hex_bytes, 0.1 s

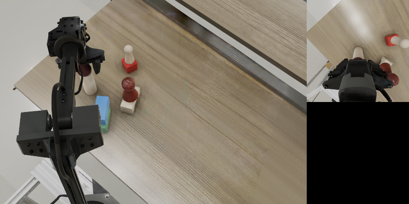R -153 730 423, -1 100 1, 97 1 22, 43. Camera 833, 0 91 42, 100 0 0

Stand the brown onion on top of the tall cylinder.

8158057AD80D813800000
